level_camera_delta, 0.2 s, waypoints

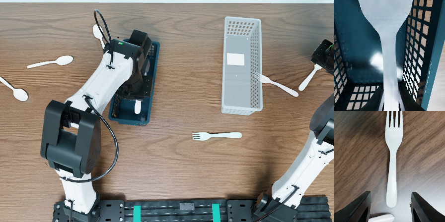R 504 819 440, 15 97 18, 77 0 -64, 39. L -89 817 326, 6 100 -6, 99 -7 -11, 14. Camera 909, 0 95 33, 100 0 0

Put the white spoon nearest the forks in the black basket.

R505500502501501499499 L497488503503499499486
